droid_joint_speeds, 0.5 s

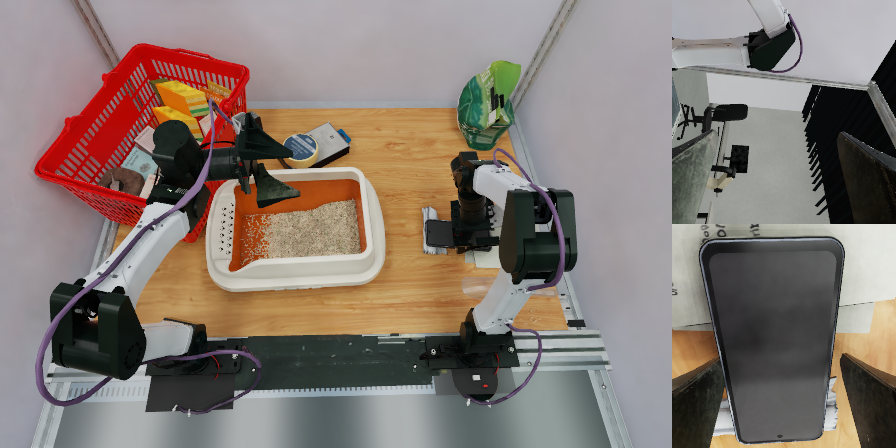R joints 0 101 62 -55 19 96, 285 -328 21, -8 -32 -94, -99 10 5, 88. L joints -13 72 53 28 74 -108, 233 77 371, 5 -100 5, 17 6 98, 88. Camera -182 22 934, 48 -3 -87, -3 -100 2

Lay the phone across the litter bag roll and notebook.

[0.00, -0.09, 0.40, -0.49, -0.01, 0.00, 0.00, 0.00, 0.00, 0.00, 0.00, 0.00, 0.00, 0.00]
